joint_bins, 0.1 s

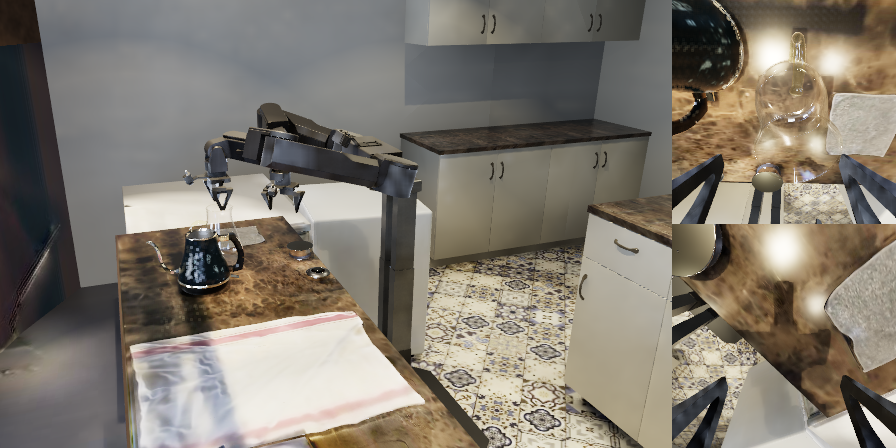R joints -107 49 114 -142 -99 -35 71, 368 -181 123, -1 0 -100, 81 -59 0, 98. L joints 106 1 -100 69 119 72 -78, 613 -45 212, 0 0 -100, 6 -100 0, 99. Torso joints 20. Base. Camera 853 1820 811, -30 -89 -34, -95 32 0

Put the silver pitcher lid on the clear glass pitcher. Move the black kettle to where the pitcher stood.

133 115 124 126 124 114 124 254 129 122 126 130 128 123 127 255 128 128 128 128
